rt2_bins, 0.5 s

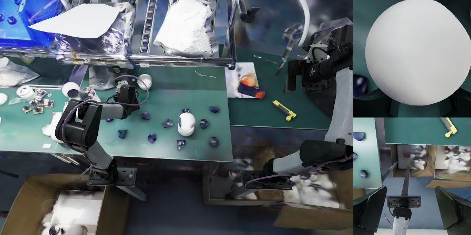R 265 -391 325, 47 0 -88, 0 -100 0, 87. L 370 320 31, 70 27 -66, 35 -94 -1, 55. Camera -172 37 886, 48 2 -87, 3 -100 -1

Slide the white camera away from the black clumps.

0 128 128 128 128 128 128 0 108 122 147 127 128 138 179
